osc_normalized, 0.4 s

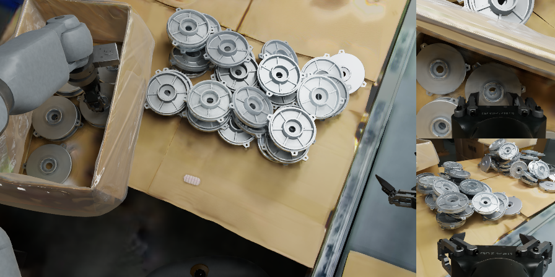R 301 -467 168, 77 30 -57, 37 -93 0, 102. L 574 191 62, -1 0 -100, -100 -9 1, 53. Camera 132 -30 1140, 27 -3 -96, -12 -99 0

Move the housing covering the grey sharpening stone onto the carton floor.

[0.000, 0.000, 0.000, 0.000, 0.000, 0.000, -1.00, -0.004, 0.000, -0.024, -0.001, -0.009, -0.014, 0.45]
